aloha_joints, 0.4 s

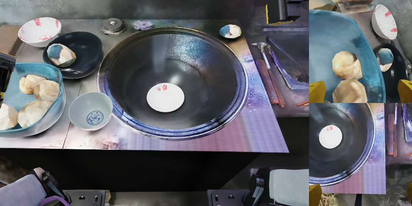R joints -12 76 98 -84 -6 -10, 272 -270 327, 49 1 -87, 0 -100 -1, 93. L joints 37 63 32 -4 15 -42, 289 398 160, 79 28 -55, 62 -44 65, 75. Camera -64 0 544, 57 1 -82, 0 -100 -1
[0.650, 1.095, 0.556, -0.069, 0.260, -0.728, 0.80, -0.213, 1.327, 1.713, -1.459, -0.108, -0.180, 1.00]

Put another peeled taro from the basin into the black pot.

[0.616, 1.310, 0.617, -0.055, 0.255, -0.651, 0.81, -0.213, 1.327, 1.713, -1.459, -0.108, -0.180, 1.00]
